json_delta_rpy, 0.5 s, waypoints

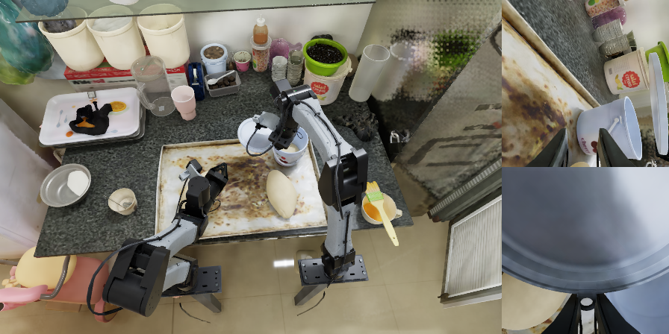R 374 -90 171, 8 15 -99, 83 -55 -1, 12. L 323 103 136, 90 -36 -26, 7 -46 89, 21. Camera -177 33 964, 51 -3 -86, -7 -100 -1

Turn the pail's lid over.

{"right": {"position": {"x": 31.1, "y": 52.4, "z": -8.9}, "rotation": {"roll": 3.4, "pitch": -5.5, "yaw": 19.0}, "grip": 0.00}, "left": {"position": {"x": -5.8, "y": -14.9, "z": 43.1}, "rotation": {"roll": -12.9, "pitch": -10.0, "yaw": -0.3}, "grip": 0.23}}
